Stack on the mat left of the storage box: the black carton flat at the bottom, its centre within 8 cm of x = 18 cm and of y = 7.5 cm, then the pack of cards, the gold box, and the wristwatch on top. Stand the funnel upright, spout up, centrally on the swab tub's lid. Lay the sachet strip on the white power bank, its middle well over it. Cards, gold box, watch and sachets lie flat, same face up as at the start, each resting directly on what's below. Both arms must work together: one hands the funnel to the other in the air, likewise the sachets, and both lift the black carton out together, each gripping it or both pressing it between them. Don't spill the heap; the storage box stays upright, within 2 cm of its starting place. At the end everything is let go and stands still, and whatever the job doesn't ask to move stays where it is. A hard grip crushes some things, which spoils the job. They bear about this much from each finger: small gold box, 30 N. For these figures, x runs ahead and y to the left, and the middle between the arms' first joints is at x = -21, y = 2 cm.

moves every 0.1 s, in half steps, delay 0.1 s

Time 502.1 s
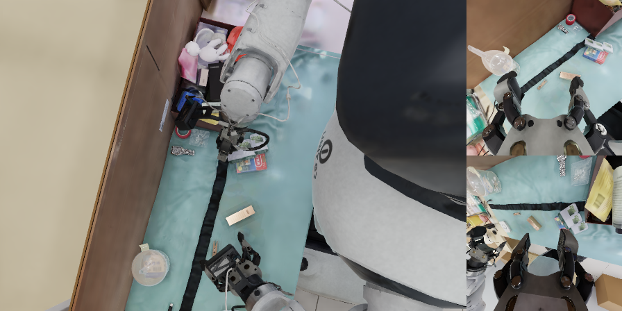C581 R494744290480590462531543585056e545669381 L489748240447559561579509561095e584674157

hold
hold
R504500499502496506536 L502504508498506507495
R507502496501492510536 L504508515495512512495
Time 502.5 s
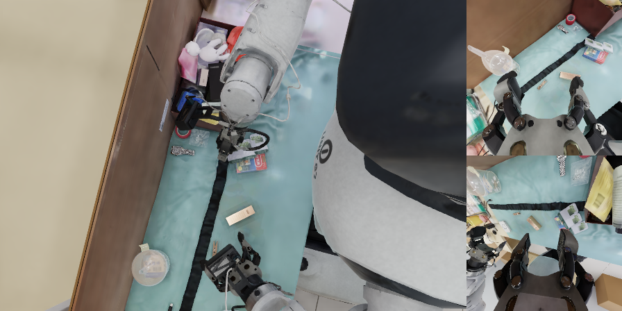C581 R494744291479590462530543585061e546669381 L489748240447558561580510560094e583674157

R514504492502488514525 L507512527493518519493
R516504491503484518508e494476508 L507514533490524525493
R518504489501482518500e492472508 L510516537490526525493
R517504495503482518500 L508516537490524525493
